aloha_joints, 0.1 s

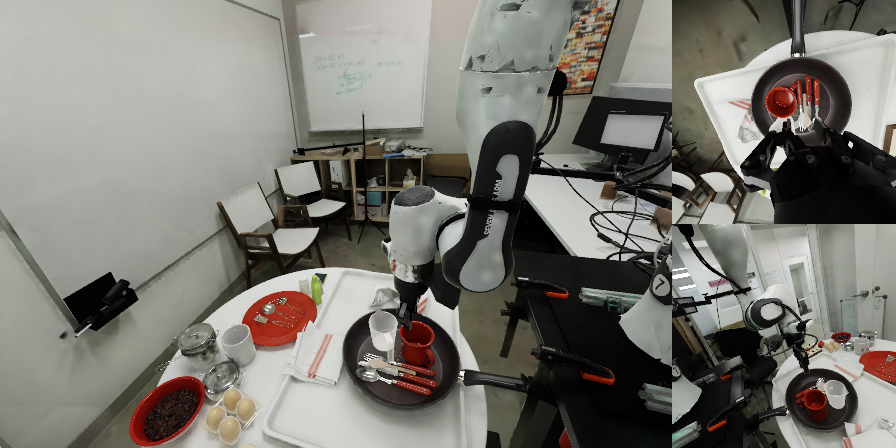R joints 16 33 -15 -143 -8 175 21, 439 -29 199, -2 -15 -99, 18 97 -15, 45. Camera 400 492 712, 33 -83 -44, -94 -33 -8
[0.271, 0.581, -0.264, -2.499, -0.134, 3.062, 0.360, 0.51]

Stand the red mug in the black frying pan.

[0.299, 0.555, -0.289, -2.516, -0.145, 3.031, 0.361, 0.51]
